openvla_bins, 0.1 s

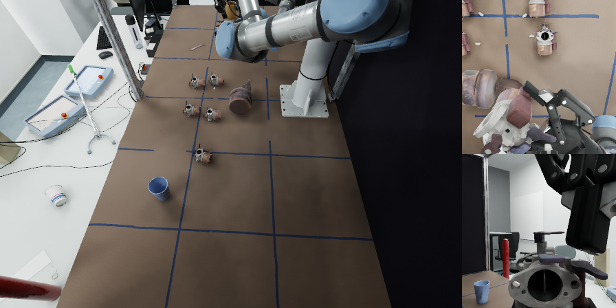R -55 -599 1218, -74 56 -37, -67 -61 42, 66. L -32 -684 1179, 35 54 77, 5 -83 56, 7. Camera 1017, -1 -56 -83

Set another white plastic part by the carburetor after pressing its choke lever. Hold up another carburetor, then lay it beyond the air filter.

128 128 128 128 128 128 74 128 128 129 128 128 128 0
